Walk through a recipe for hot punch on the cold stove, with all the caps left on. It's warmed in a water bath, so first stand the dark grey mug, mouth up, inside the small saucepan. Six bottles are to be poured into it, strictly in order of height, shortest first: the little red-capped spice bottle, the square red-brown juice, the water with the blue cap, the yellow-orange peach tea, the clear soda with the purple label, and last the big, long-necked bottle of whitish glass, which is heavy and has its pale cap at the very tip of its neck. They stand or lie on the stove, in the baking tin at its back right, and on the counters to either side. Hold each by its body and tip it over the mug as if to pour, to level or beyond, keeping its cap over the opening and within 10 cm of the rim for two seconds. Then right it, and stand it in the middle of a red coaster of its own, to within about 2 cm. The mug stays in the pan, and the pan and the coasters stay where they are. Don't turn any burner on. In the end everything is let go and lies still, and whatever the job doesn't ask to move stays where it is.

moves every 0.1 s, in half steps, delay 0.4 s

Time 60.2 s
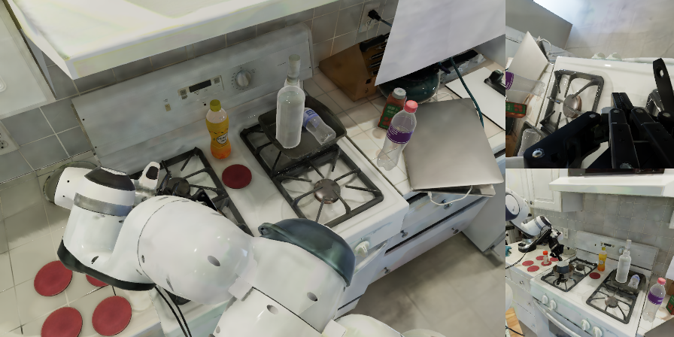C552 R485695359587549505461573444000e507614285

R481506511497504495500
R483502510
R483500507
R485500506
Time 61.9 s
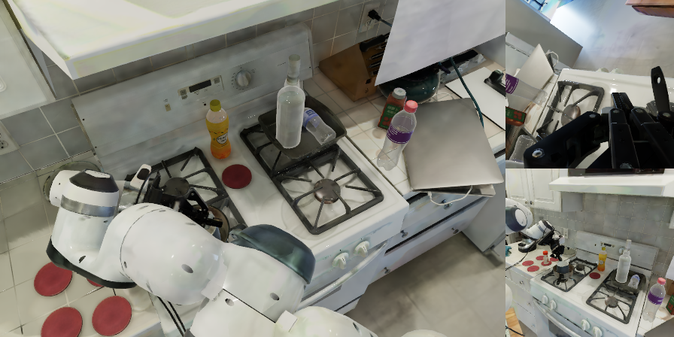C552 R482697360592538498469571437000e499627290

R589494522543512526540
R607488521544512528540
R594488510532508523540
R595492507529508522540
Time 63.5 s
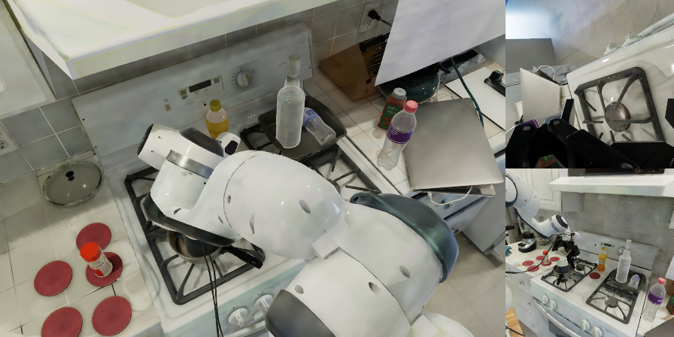C552 R519694374576564501436576496086e529598286

R594504519526516524500
R589506518525514523500
R589506518523516524500
R590506519523518524500
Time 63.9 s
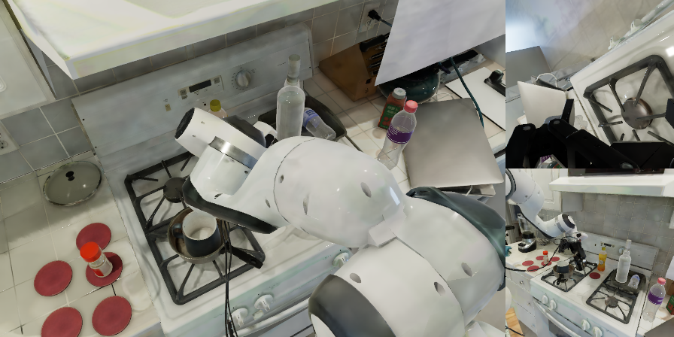C552 R532694378570571501429569512086e540593284

R587506519523518524500
R588508520523518524500
R588508520523520524500
R577508517522516522500
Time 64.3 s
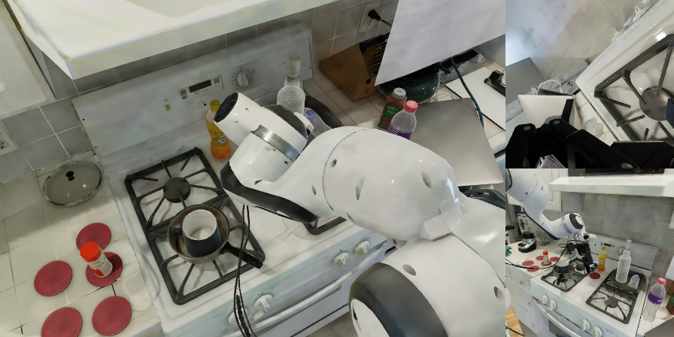C552 R547693383562578501425559531086e551590283

R577508520522518522500
R578510522523520524500
R564510518521518520500
R567512519522520522500
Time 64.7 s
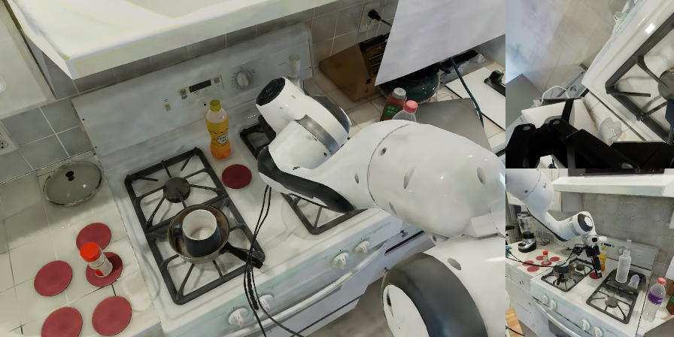C552 R561692388554584502425547547086e558589281

R568512521521524525500
R550514515518518522500
R554514517519522524500
R557514522522524526500
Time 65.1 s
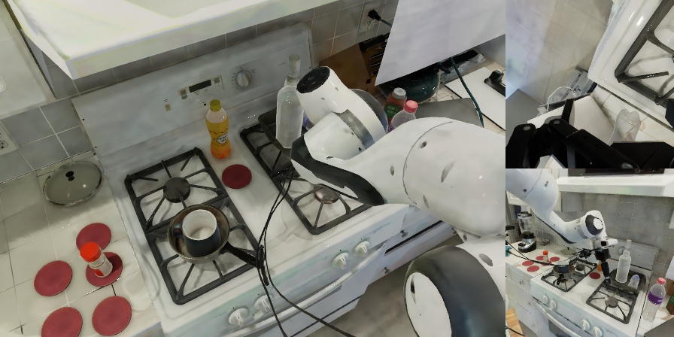C552 R571692392548588505428537559086e563589280

R566514529524530530500
R576514535527532531500
R576516539527534531500
R575518542527534531500
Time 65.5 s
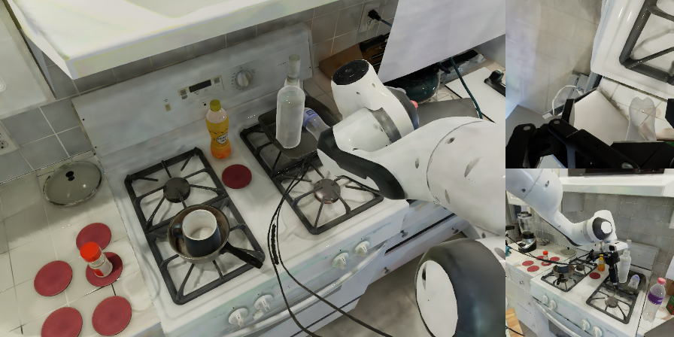C552 R582692396541591507434524571086e566589280

R570518545526534529500
R570516549528532528500
R569514550527532526500
R570514552527530526500
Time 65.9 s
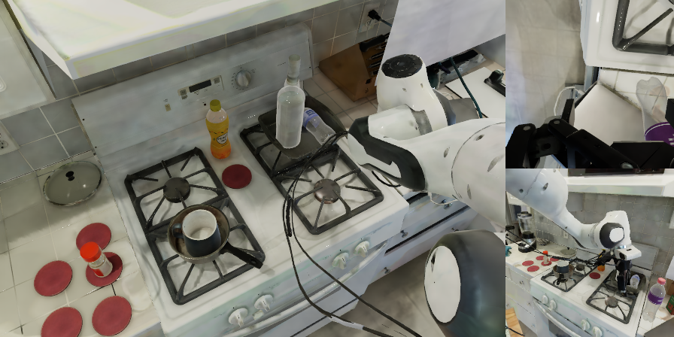C552 R593692401527595513447504585086e568589280

R569514550524530525500
R569514550524530525500
R566514550524530525500
R564514551525528527500
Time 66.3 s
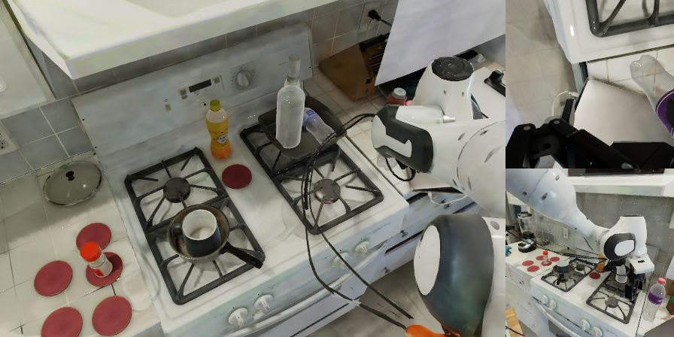C552 R602694407514597522467483593086e566590284

R561514550525528527500
R560514548525528527500
R559514546523528528500
R557514546523528531500
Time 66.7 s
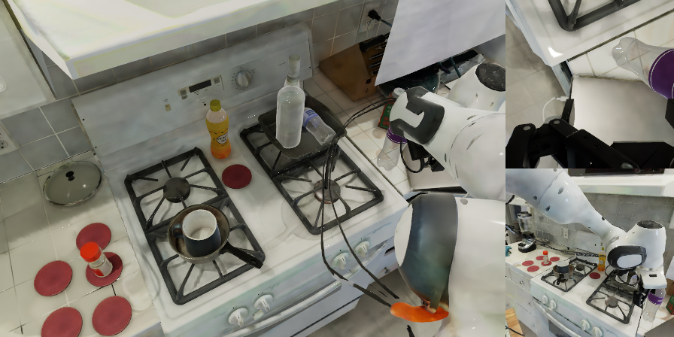C552 R610695413502594533490468594086e564592291

R552516546521526532500
R550516545520524535500
R546516547518522536500
R544518548519522537500
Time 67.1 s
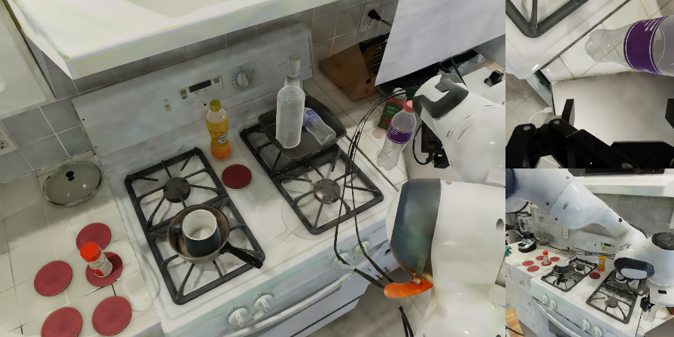C552 R617696420492589545514456589086e564595298

R543518549518522538500
R541520550518522538500
R538524554516522539500
R535526556515520542500
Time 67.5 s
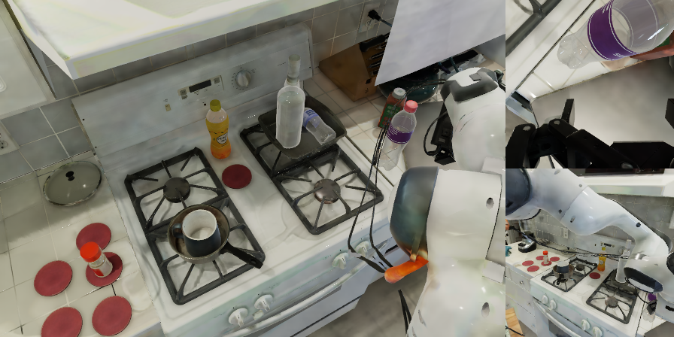C552 R623697427482580557537452580086e568599305

R530528559514520543500
R529530562511520547500
R523534568509520548500
R520536574508518549500
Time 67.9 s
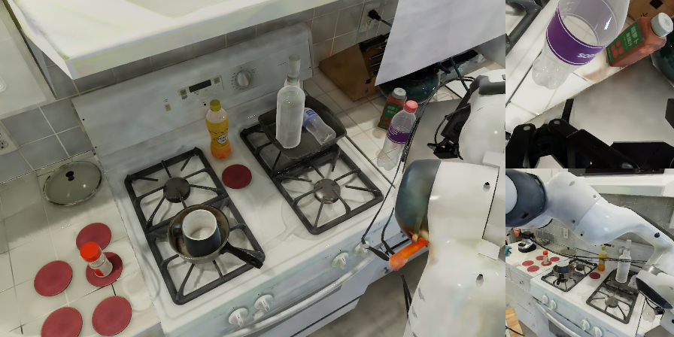C552 R627699435472569567557456569086e572604312

R511542582506516550500
R503546589503516549500
R504540570501512537500
R498540564498508529500
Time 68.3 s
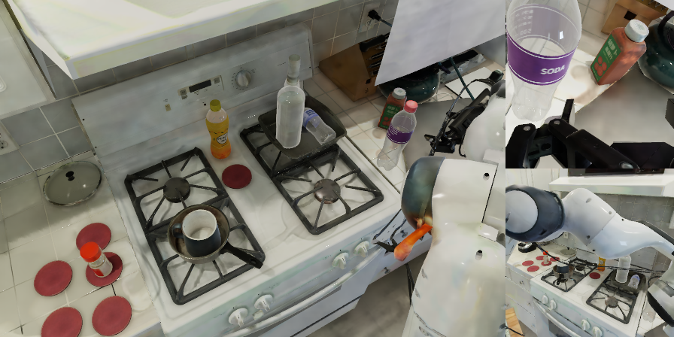C552 R629701445462553576574469559086e579613320

R496536556498506524500
R494530552498506520500
R496530544497504518500
R499528538496504514500
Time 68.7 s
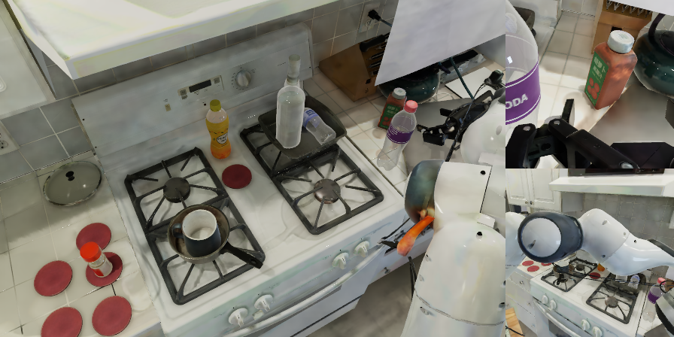C552 R628706455457543579582483554086e584622326

R501526530497504511500
R506522518498502508500
R505520513497502506500
R504518511496502505500
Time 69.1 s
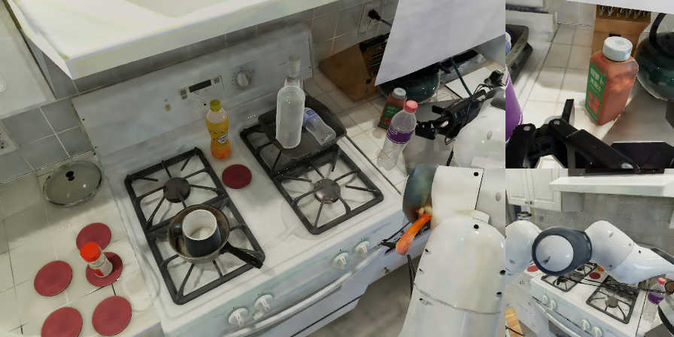C552 R625708463454538580585492552086e586629329

R503518512498502504500
R500520512498502504500
R498522513496502505500
R502522508
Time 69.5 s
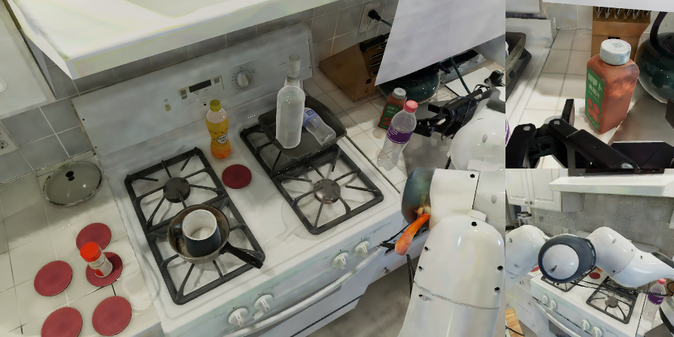C552 R624710466453536580585496552086e587633331

R506520503
R509518499
R510516497
R509516495
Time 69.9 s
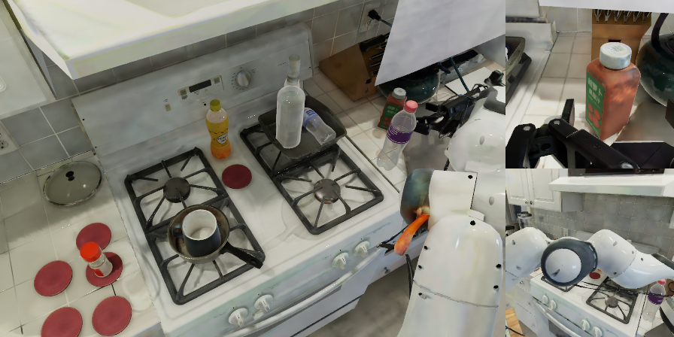C552 R623710469452535580585498552086e588635332

R507514496
R505512497
R502506499
hold
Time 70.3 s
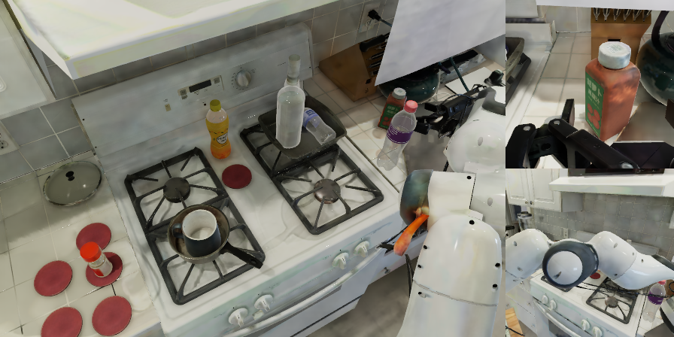C552 R623711469452535580586499552086e588636333

hold
hold
R498504504
R496506509500502500500
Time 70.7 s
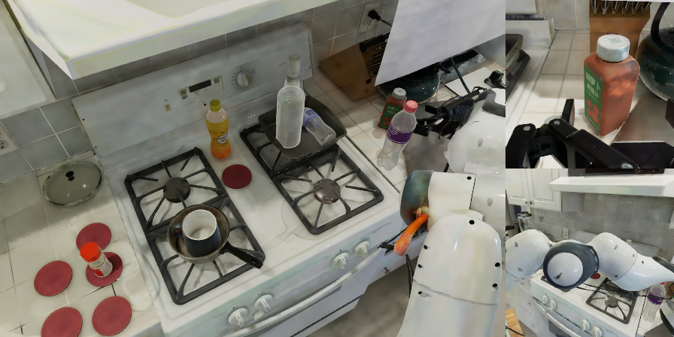C552 R624713469452536580586500551086e588636333

R492508514499502503500
R494508513
R494506510
R500504507
R500502504
hold
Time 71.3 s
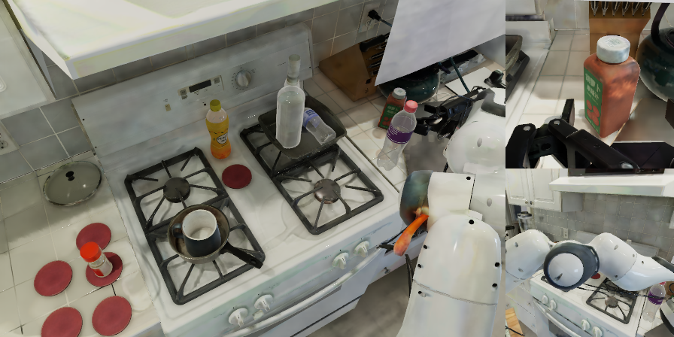C552 R623713470452536580586501551086e588637333

hold
hold
R485510525502500499500
R472522547
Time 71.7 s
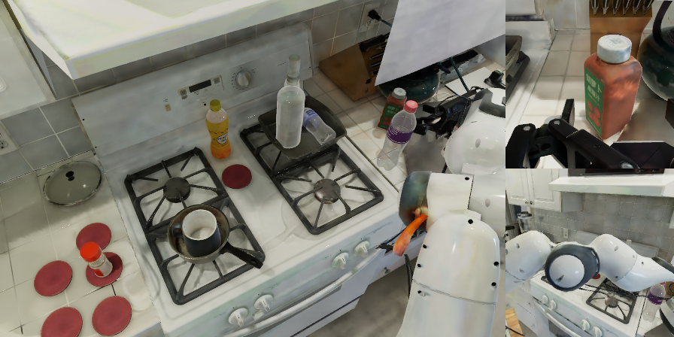C552 R623713470452536580586501551086e588638333

R470522548502500496500
R468528553
R471526549
R474522547
R479518543
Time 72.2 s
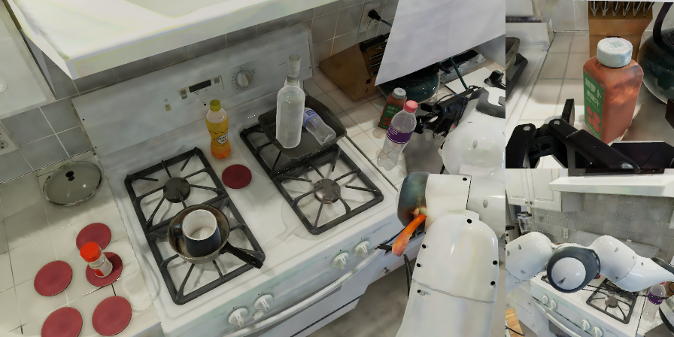C552 R621714473452535581586501551086e588640334

R483516538
R488512528
R488510523
R489510520
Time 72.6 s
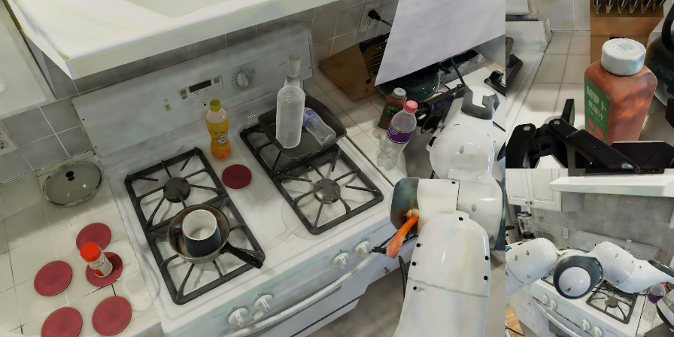C552 R617718480453535581586500551086e587646337

R489508520
R488508516
R488508516
R487508517
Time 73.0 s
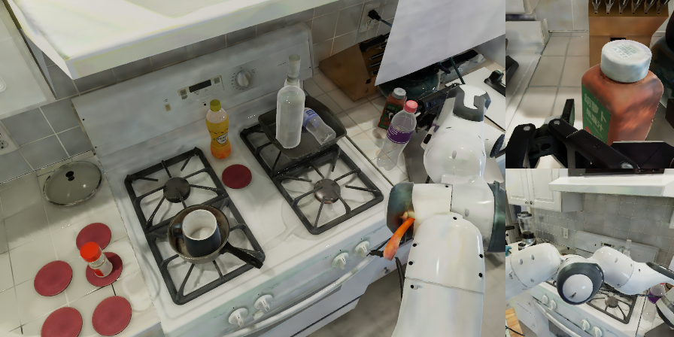C552 R615719484453535581586500550086e587651338

R489508513
R490506511
R491506505
R493504504
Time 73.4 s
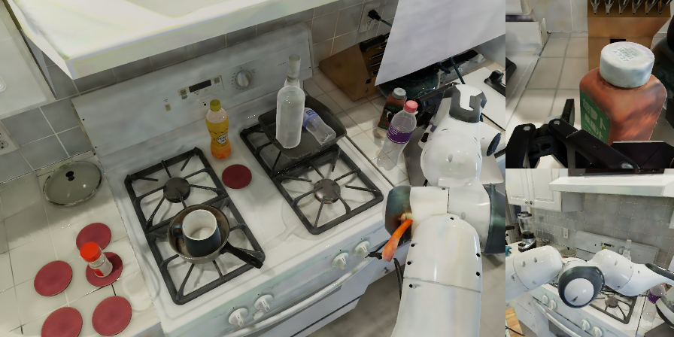C552 R614720486453535581586500550086e587654339

R494504501
R494504501
R496504500
R497504499
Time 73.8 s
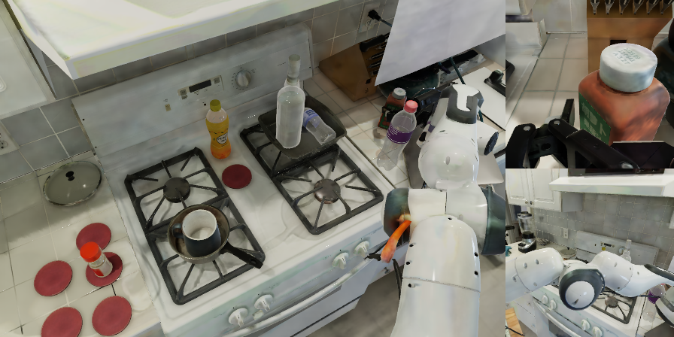C552 R614720487453534581586500550086e587656339

hold
hold
hold
hold
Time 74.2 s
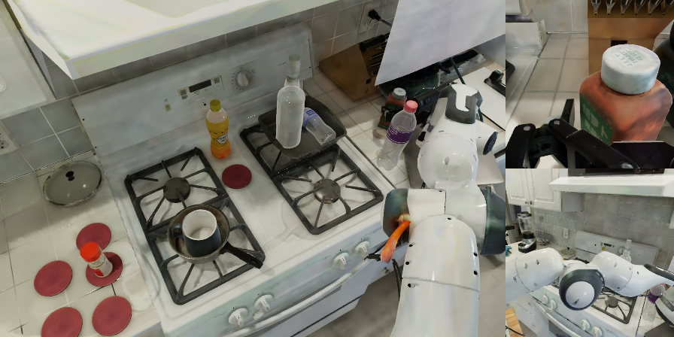C552 R613720488453534581586499550086e587656339

hold
hold
hold
hold
R497500499500498500460
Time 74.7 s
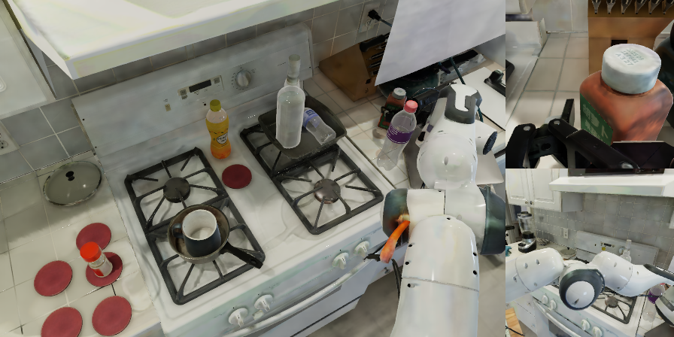C552 R613721488453535581586499550086e587657339

R499500498500498500460
R499500498500498500460
R500498500501500502460
R500500500501500502460
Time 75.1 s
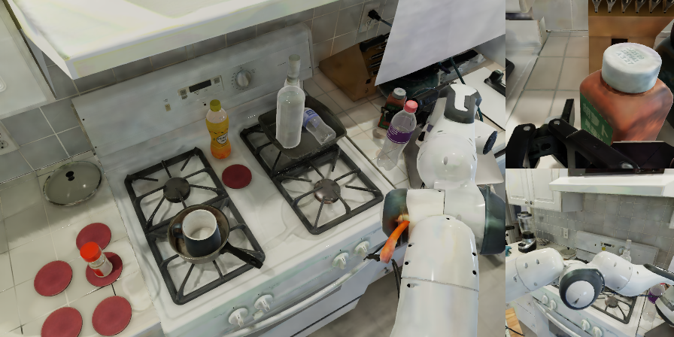C552 R613721487453535581586499551084e587657339

R500500500501500502460
R500500500501500502460
hold
hold
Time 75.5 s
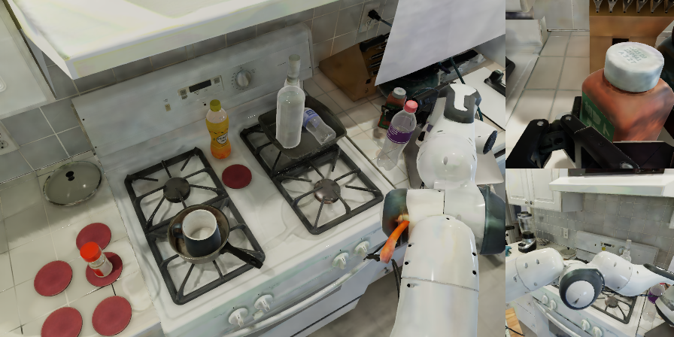C552 R613721487453536581586499551072e587656339

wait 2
R503482494
R506466490
R518436464500498500490
R530406441500496500490
R540372419501492497490
R538384427502494496490
R544372417503494494490
R526366413506486494490
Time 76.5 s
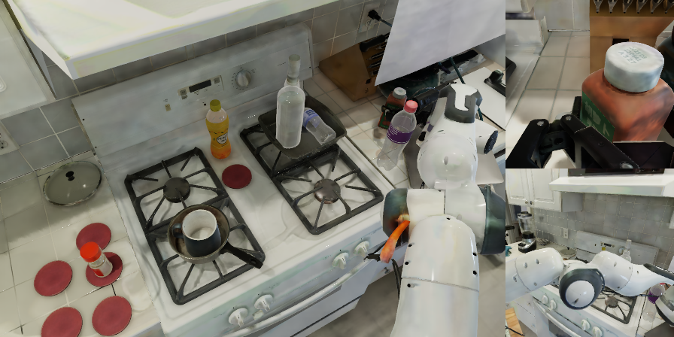C552 R613720487452536580586500551072e587655339

R512358410508478493490
R499356422510474494490
R489360434512472493490
R475370450516468491490
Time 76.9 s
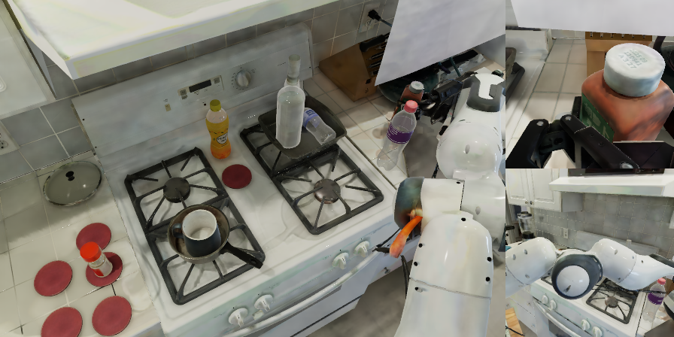C552 R621707479450537579584499554072e589643335

R463380461517464490490
R451388471519458489490
R441392479521454485490
R431404478523450484490
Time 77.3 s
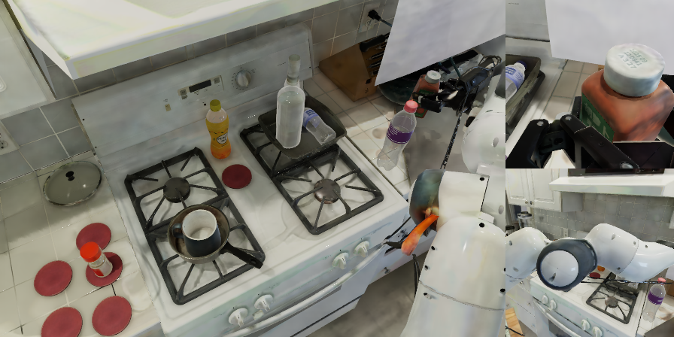C552 R623689470442536573577495563072e591633330

R425416479525448483490
R419434476525450483490
R417448472525450483490
R414460467524452486490
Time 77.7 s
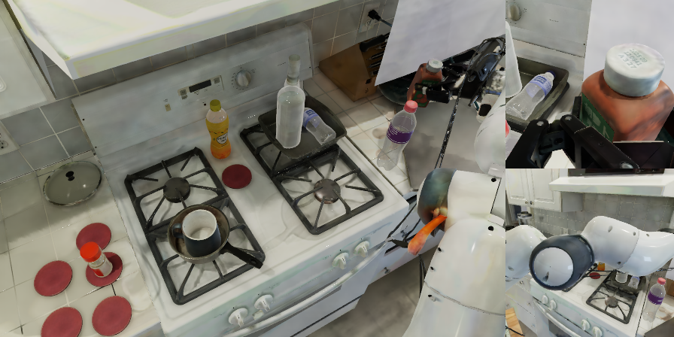C552 R615674465429535561561487578072e594632328

R413464463525454488490
R413470458526460489490
R412474456526462489490
R407474452524464490490
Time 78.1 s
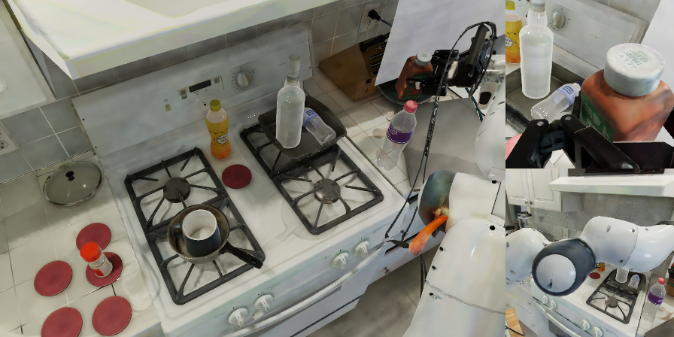C552 R604668462419536547542479588072e594634329

R403472448525468492490
R400472443525470495490
R399472438525472495490
R398474432524474498490
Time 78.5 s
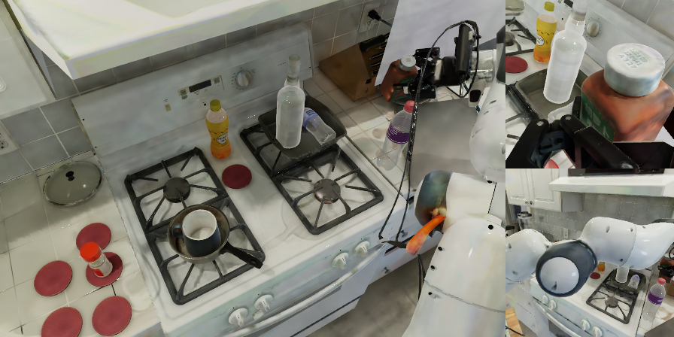C552 R592668457413537533522469593072e593634330

R398476428524476498490
R398478425525476499490
R398480425525478499490
R399482427525482499490
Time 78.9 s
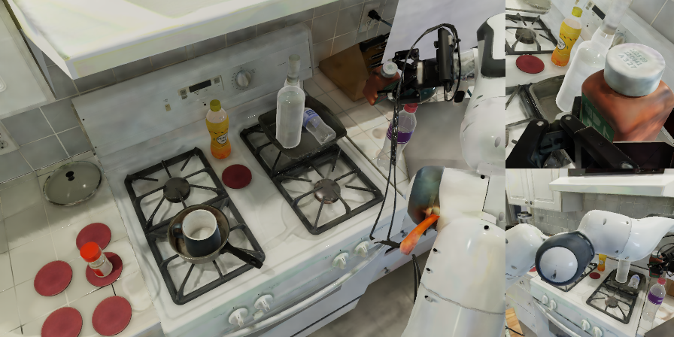C552 R577669451410538522506460592072e588629329

R400484428525484499490
R400488428526486497490
R400490428526486497490
R402490427526488497490
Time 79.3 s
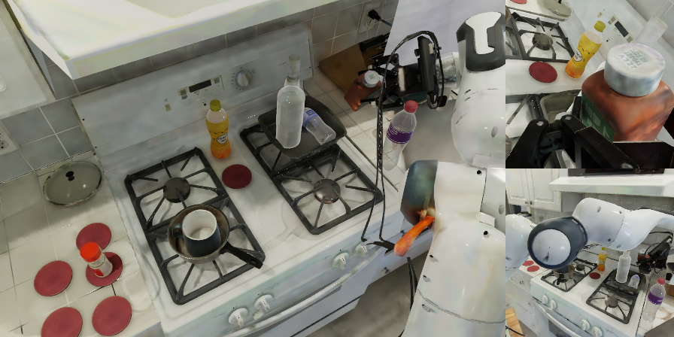C552 R564670443408537514494453588072e582621326

R402490427526490497490
R404492426526490497490
R406492425526490497490
R405494424526490497490
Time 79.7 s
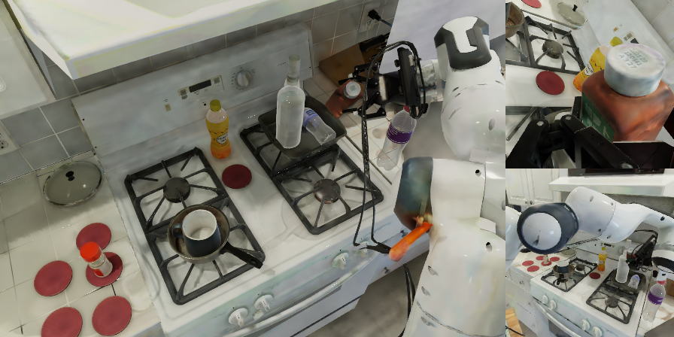C552 R553672437408537510488447584072e577615322

R406496425529492497490
R407496424529492497490
R407496424529492497490
R408494426529492497490
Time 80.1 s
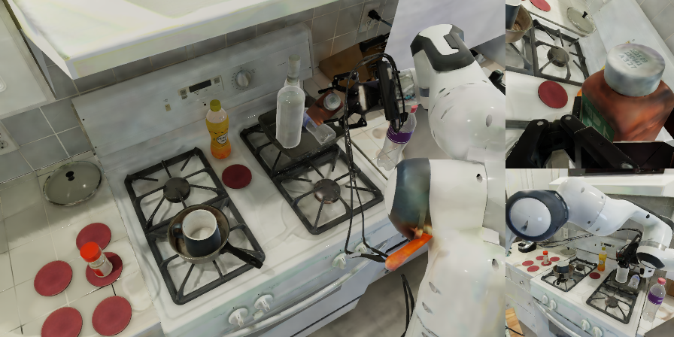C552 R540674430408537507482441579072e571609317

R409494428529494497490
R410492430529494497490
R409492431530496499490
R410490432531496501490
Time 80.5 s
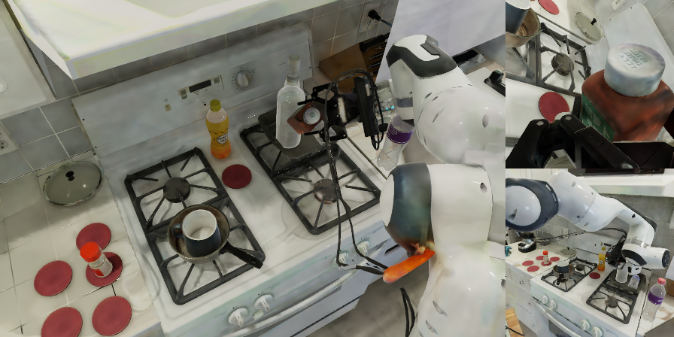C552 R527677423408538505477434572072e567603311

R410492432532496500490
R412494433532496500490
R415494434532498500490
R415494434533498501490
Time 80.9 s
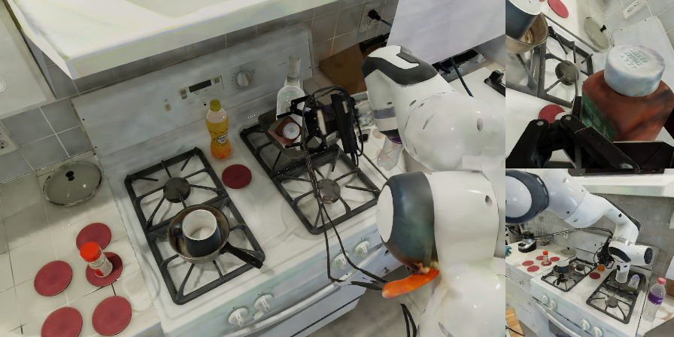C552 R514681415408540504472429565072e564599306

R417494433535498500490
R417496433535498500490
R417496433537498499490
R420496433538498498490
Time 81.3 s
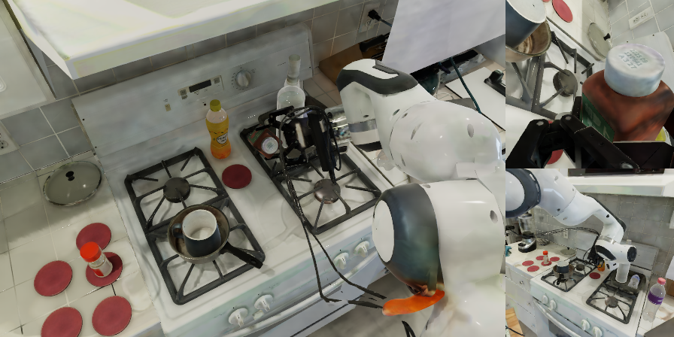C552 R501684408408540505470423556072e561596301

R420498433538496498490
R422498434541496499490
R423500436543498498490
R426502437546498499490
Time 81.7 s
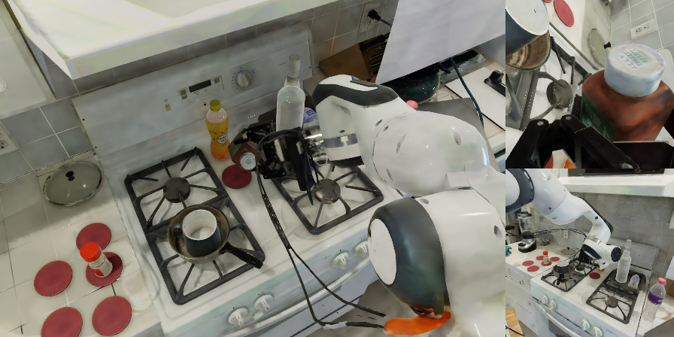C552 R486687399408539508468416543072e557594296

R450494450536500498490
R458492455537500497490
R465490460538500498490
R464490463539500500490
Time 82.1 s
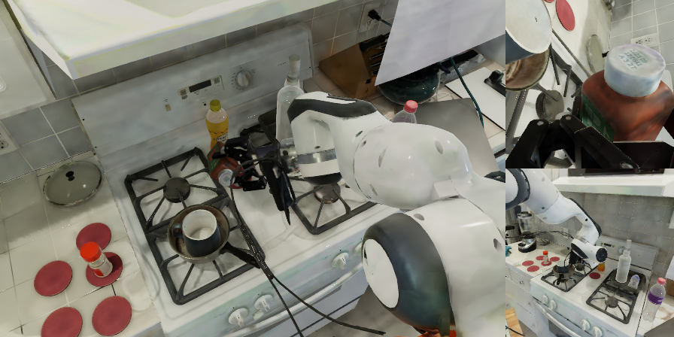C552 R475691393408537511467411531072e555593293

R473488465532500500490
R479490468533500497490
R482488473534502499490
R484486477534502499490
